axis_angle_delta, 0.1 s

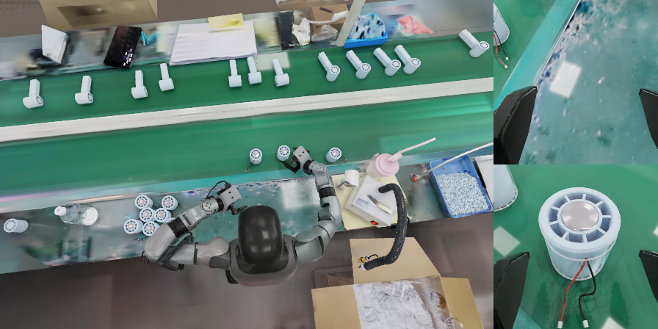R 392 -172 37, 63 57 -53, 67 -75 0, 78. L 197 58 147, 27 -72 -64, -92 -39 4, 72. Camera 25 45 1111, 30 -2 -95, -8 -100 0

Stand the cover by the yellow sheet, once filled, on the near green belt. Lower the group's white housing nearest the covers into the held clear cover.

right position: -0.7 -0.5 2.1; rotation: 0.87 -0.45 -0.19 1.2; gripper: 7.8
left position: 0.0 0.0 0.0; rotation: 0.15 -0.96 -0.22 0.1; gripper: 7.2
